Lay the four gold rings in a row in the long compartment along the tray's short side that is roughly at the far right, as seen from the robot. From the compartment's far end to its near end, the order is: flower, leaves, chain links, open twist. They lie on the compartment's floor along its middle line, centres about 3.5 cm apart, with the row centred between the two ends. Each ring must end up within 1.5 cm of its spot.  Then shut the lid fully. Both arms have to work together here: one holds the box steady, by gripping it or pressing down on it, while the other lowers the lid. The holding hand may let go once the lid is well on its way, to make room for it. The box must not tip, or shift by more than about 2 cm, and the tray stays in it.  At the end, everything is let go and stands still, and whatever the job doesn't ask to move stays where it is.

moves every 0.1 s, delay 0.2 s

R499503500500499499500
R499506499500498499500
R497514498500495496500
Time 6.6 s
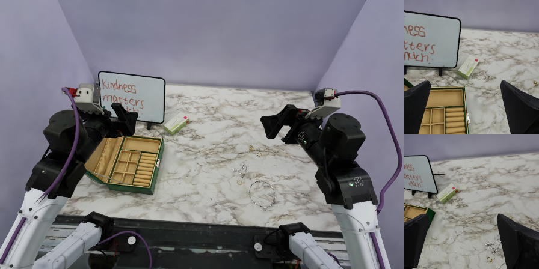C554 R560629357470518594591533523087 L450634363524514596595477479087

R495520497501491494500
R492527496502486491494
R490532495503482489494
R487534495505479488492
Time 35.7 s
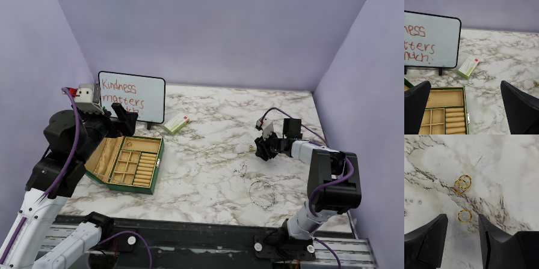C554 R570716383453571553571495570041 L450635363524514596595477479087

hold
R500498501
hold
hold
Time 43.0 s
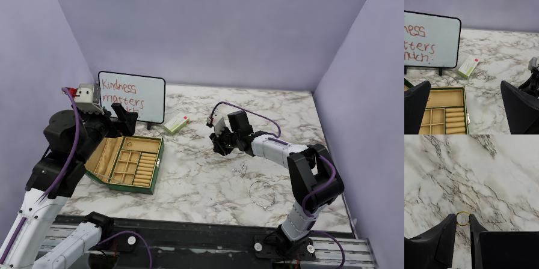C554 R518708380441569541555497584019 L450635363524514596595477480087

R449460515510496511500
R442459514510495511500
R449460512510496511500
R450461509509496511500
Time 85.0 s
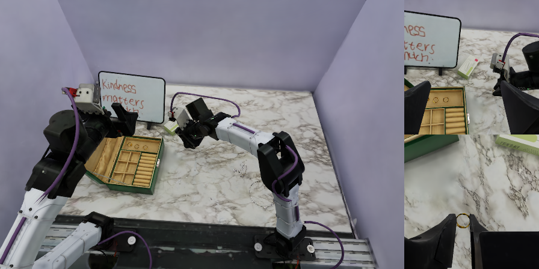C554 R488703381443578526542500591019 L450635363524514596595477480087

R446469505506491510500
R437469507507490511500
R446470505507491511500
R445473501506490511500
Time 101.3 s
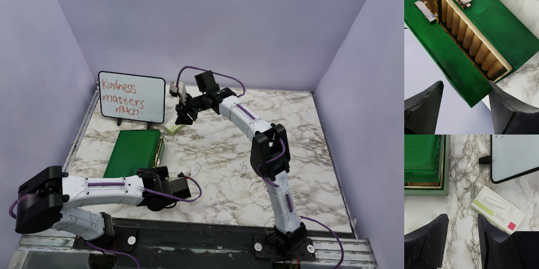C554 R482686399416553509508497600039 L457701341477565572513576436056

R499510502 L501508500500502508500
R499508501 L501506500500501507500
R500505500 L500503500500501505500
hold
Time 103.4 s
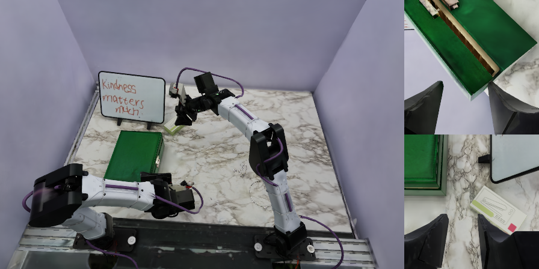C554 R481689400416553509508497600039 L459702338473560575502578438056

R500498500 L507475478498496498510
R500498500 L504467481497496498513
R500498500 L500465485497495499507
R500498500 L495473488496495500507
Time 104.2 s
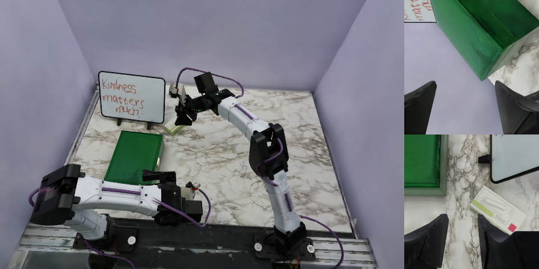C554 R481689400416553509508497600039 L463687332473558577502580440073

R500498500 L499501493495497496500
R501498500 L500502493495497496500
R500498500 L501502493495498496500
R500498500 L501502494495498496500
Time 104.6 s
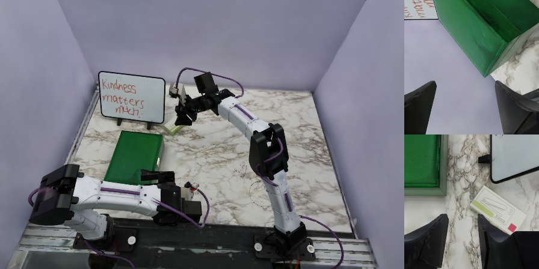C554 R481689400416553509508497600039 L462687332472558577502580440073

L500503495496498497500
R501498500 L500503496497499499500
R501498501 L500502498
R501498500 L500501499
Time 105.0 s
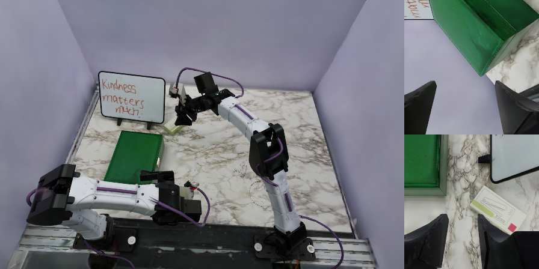C554 R481689400416553509508497600039 L462687331473561574506578438073

hold
hold
hold
hold
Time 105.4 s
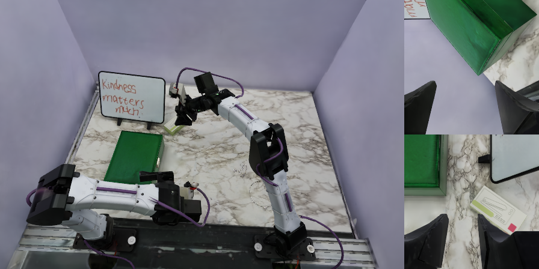C554 R481688400416553509508497600039 L462687330473562573506577437073

hold
hold
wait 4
R500502500
hold
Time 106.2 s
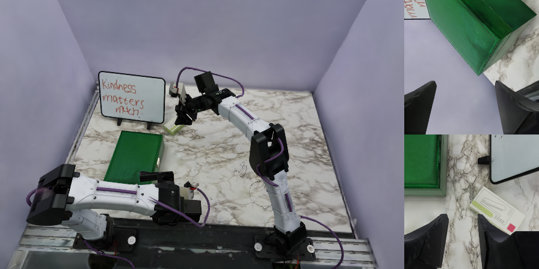C554 R481688400415553509508497600039 L462687330473562573506577437073

R500502500
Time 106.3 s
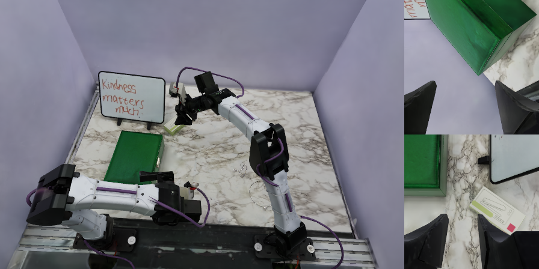C554 R481688400415553509508497600039 L462687330473562573506577437073

done
